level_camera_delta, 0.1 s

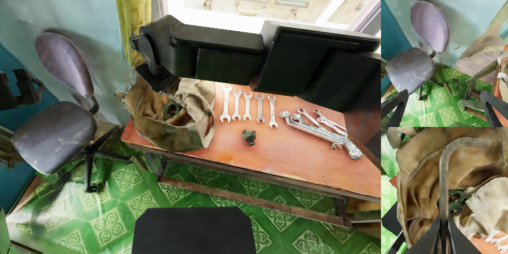R -78 357 327, -15 98 14, 71 1 70, 11. L -392 291 265, -17 65 74, 97 0 23, 100. Base. Camera 501, 1 87 50, 100 -1 0

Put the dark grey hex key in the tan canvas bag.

R480511501499502498489 L500500500500500500499 B500500500
